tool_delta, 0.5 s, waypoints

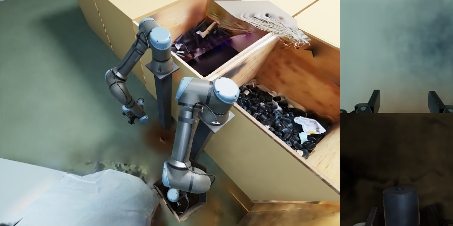R 56 1485 28, 15 99 -3, 43 -9 -90, 64. L -370 1518 763, 8 99 8, 57 -11 81, 64. Camera 1674, 0 87 49, 100 0 0

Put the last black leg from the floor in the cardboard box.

R501500475500500500502 L500500500500500500499
